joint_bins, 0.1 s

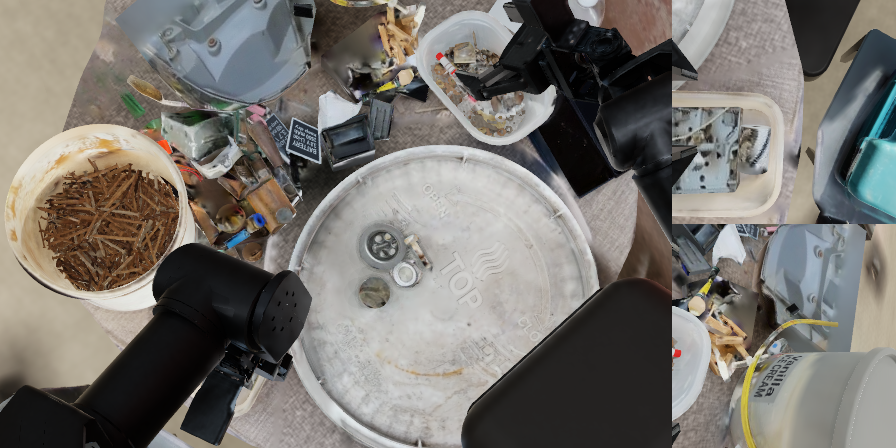R joints 12 -11 -15 -115 7 48 36, 449 -340 167, 76 21 -62, 26 -97 -1, 107. L joints -65 26 -102 -90 -95 -73 -20, 322 134 73, -5 10 -99, 91 42 0, 50. Camera 187 114 1202, 18 -15 -97, -64 -77 0

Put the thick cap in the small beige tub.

128 128 128 128 128 128 128 255 133 118 132 133 136 130 113 137
